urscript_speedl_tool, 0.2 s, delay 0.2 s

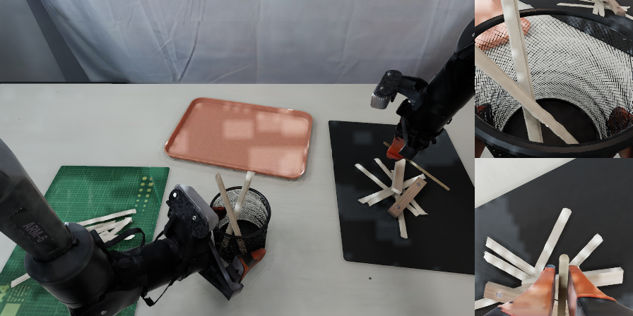R 279 407 411, -19 98 9, 55 3 84, 5. L -5 447 268, 72 42 56, 61 0 -79, 86. Camera 483, -1 72 70, 100 1 0

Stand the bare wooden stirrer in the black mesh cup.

speedl(in_tool([0.005, 0.006, -0.020, -0.01, 0.11, 0.01]), a=5) # right
rq_move(255) # right
speedl(in_tool([0.000, 0.000, 0.000, 0.00, 0.00, 0.00]), a=5) # left
rq_move(54) # left
